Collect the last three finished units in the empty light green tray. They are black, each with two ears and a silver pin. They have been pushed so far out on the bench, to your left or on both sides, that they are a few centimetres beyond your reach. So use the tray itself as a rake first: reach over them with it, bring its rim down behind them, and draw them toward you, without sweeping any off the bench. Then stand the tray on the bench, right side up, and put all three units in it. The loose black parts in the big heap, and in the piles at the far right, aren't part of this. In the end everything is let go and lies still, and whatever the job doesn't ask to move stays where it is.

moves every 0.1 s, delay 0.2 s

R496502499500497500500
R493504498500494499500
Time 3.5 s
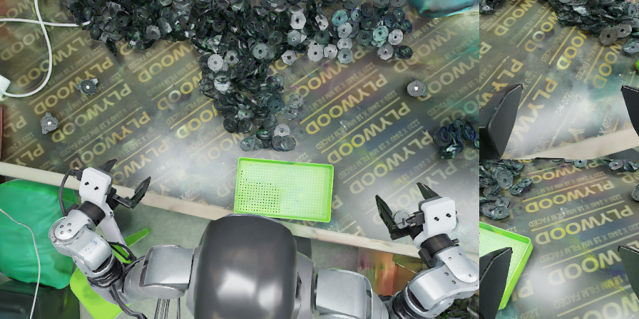C584 R569660248475557578596505527082e562657185 L432664260540559571589495454082e427661199

R483509496500486498464
R475512495500480497464
R466517491501473496478e490493480
R462519489502468496500e492490479
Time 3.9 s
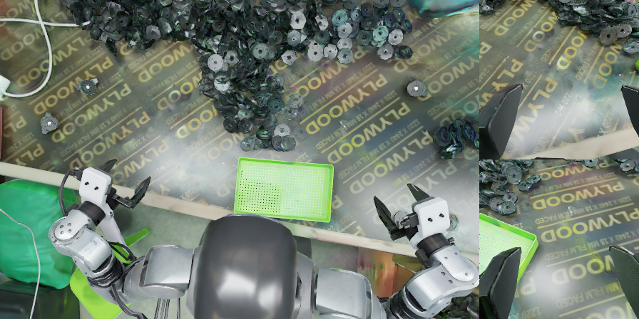C584 R564663247466558574592503540050e560657183 L432664260540559571589495454082e427661199

R460519487503465497500
R460518486504465497500
R463521481503465496500
R467522478503465495500e501492493
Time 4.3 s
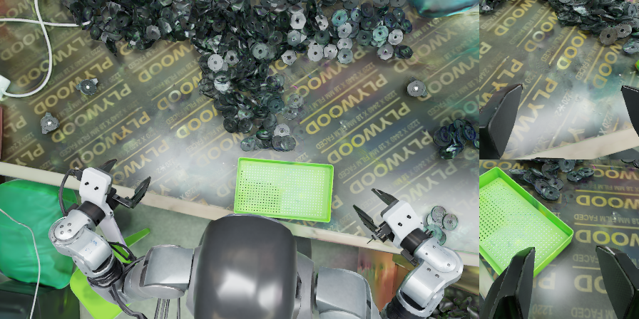C584 R551670243442558557569499572046e558655177 L432664260540559571589495454082e427661199

R470523475503465496500e505488493
R471523473504466497500
R473525478504471499500
R475529480503475498500e505498503
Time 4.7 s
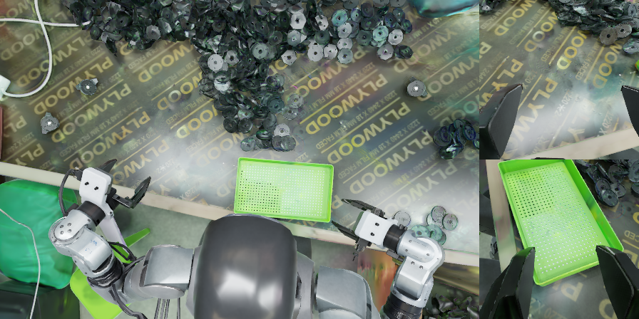C584 R540678235426560532535493593046e558654176 L432664260540559571589495454082e427661199

R479531486502482498500e504499504
R482531491501489499500
R487524496501495500500
R491518498
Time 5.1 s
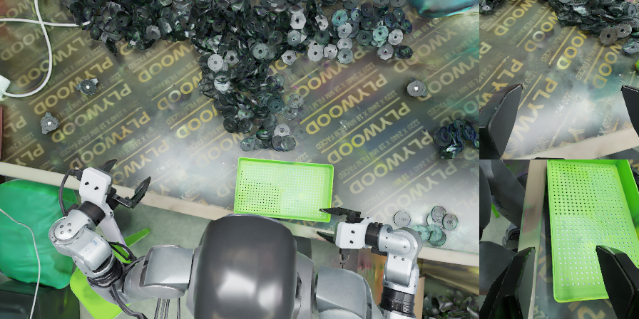C584 R533688230422561516512490599046e559654177 L432664260540559571589495454082e427661199

R495509499e507495502
R498503499e509492502
R498500499
R497498501
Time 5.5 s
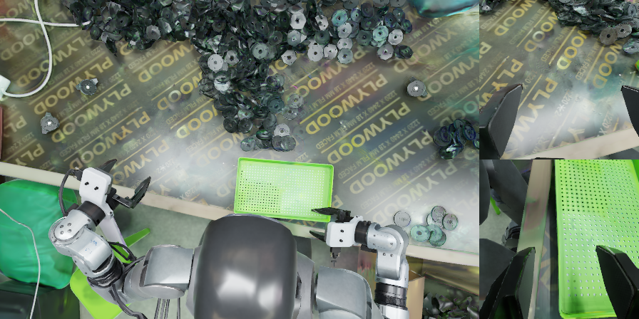C584 R531693229423563514509490599046e558655178 L432664260540559571589495454082e427661199

R498498500
R498498500
R498498500
hold
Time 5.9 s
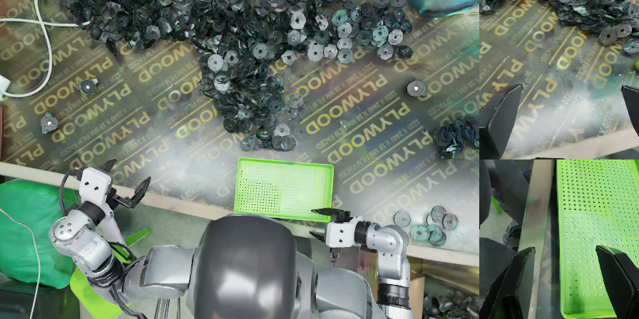C584 R531693230422561515510489599046e560654178 L432664260540559571589495454082e427661199

hold
hold
hold
R498504501499499500500
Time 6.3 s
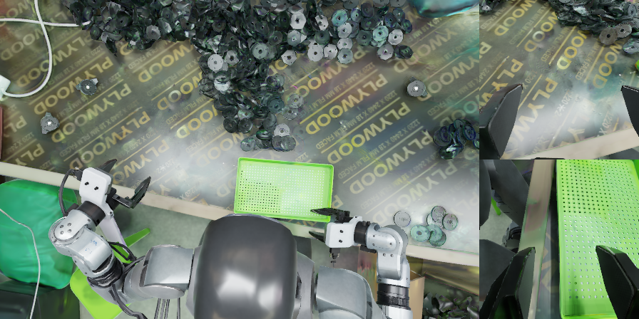C584 R531693229422561515510489599046e559654178 L432664260540559571589495454082e427661199

R495509501
R492518502499499500481
R490525502499499500481e504504510
R492526501500498500491e506503510
R493524498
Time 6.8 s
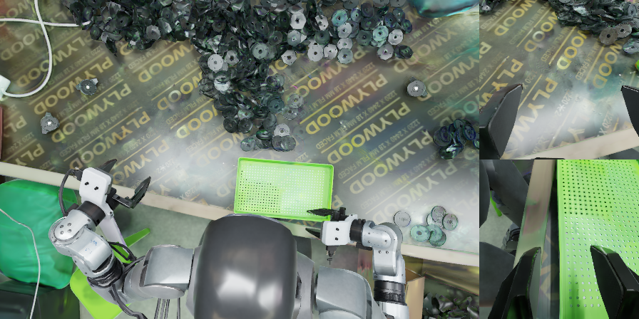C584 R528697231421560514509489599028e559656180 L432664260540559571589495454082e427661199

R495517499
R498512499
R500506499
R500503500
